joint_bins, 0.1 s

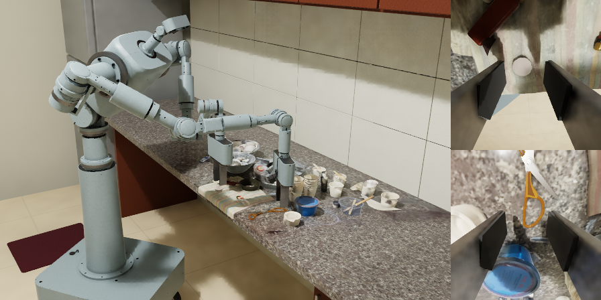R joints 10 115 -128 33 17 -90 12, 633 -60 45, 0 -1 -100, -49 87 -1, 47. L joints -147 -114 147 -99 3 125 -105, 356 30 51, 0 -1 -100, 73 -69 1, 45. Camera 1001 -1677 845, -32 88 -34, 94 34 0

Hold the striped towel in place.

127 129 127 128 127 128 132 137 129 128 129 129 128 127 128 126
